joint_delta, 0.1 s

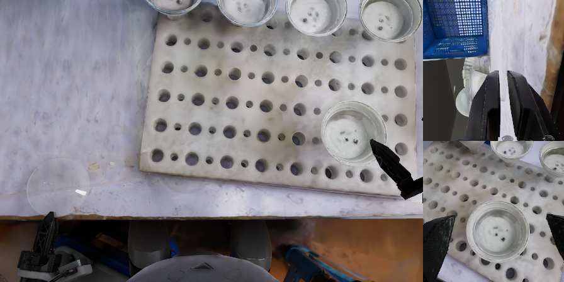R joints 23 -78 -73 -22 75 82 33, 228 -281 251, 74 30 -60, 37 -93 -2, 82. L joints 54 48 -2 4 58 -14 59, 111 280 38, 98 -13 -13, -13 2 -99, 7. Camera 143 5 701, 17 -4 -98, -1 -100 4

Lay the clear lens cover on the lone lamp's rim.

L498500503499499498506493
